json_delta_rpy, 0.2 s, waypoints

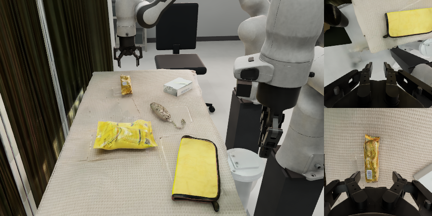R 607 -361 132, 0 0 -100, -99 -11 0, 78. L 262 503 277, 0 -1 -100, -30 -95 1, 29. Camera 507 967 641, -4 -87 -50, -100 5 0

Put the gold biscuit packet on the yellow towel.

{"right": {"position": {"x": 21.3, "y": -6.4, "z": -89.1}, "rotation": {"roll": -0.2, "pitch": 0.0, "yaw": 0.6}}, "left": {"position": {"x": 0.5, "y": 0.1, "z": -0.6}, "rotation": {"roll": 0.1, "pitch": 0.0, "yaw": -0.1}}}
